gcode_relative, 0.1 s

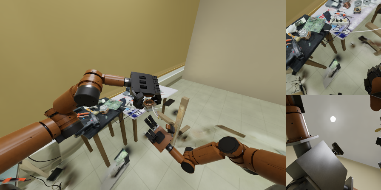R 474 -105 198, -36 0 93, -15 -99 -6, 102, tips -93 -61 159, -142 -169 148, -118 -190 145, -37 -90 42, -19 -109 35. L 534 -25 322, 21 14 -97, 69 -72 4, 59, tips -92 67 154, -120 145 151, -86 152 151, -36 90 43, -18 109 35. Base. Camera 91 -1 657, 85 0 -53, 0 -100 0

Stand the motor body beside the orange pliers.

T1 G91 G1 X0.0 Y0.0 Z0.0 A0.0 B0.0 C0.0 S101.2
T2 G91 G1 X17.1 Y12.6 Z0.2 A0.5 B-0.3 C1.3 S56.7
